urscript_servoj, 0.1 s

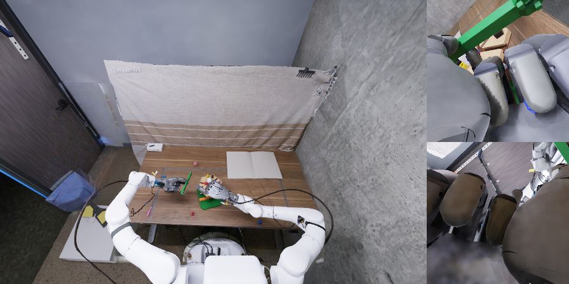R joints 17 -59 -107 -128 -59 -24 -31, 455 127 353, 46 75 -47, -17 -45 -88, 42, tips -16 -141 237, -13 -188 237, 4 -138 136, 28 -137 128, 36 -151 114. L joints -47 63 123 -73 -89 47 -51, 533 226 288, -13 -97 21, -6 -21 -98, 11, tips -50 157 217, -49 176 219, -24 140 124, -1 144 121, 16 150 113. Camera -42 73 1317, 67 -2 -74, -2 -100 1
servoj([0.2888, -1.0219, -1.8590, -2.2271, -1.0274, -0.4220, -0.5470]) # right
rq_move(142) # right
set_thumb([-0.016, -0.141, 0.237]) # right
set_index([-0.013, -0.188, 0.237]) # right
set_middle([0.004, -0.138, 0.136]) # right
set_ring([0.028, -0.137, 0.128]) # right
set_little([0.036, -0.151, 0.114]) # right
servoj([-0.8249, 1.0937, 2.1523, -1.2723, -1.5540, 0.8155, -0.8933]) # left
rq_move(225) # left
set_thumb([-0.050, 0.157, 0.217]) # left
set_index([-0.049, 0.176, 0.219]) # left
set_middle([-0.024, 0.140, 0.124]) # left
set_ring([-0.001, 0.144, 0.121]) # left
set_little([0.016, 0.150, 0.113]) # left

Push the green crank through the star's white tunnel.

rq_move(136) # right
set_index([-0.013, -0.187, 0.237]) # right
servoj([-0.7718, 1.0721, 2.1290, -1.2867, -1.6776, 0.8226, -0.9288]) # left
rq_move(255) # left
set_index([-0.049, 0.175, 0.218]) # left
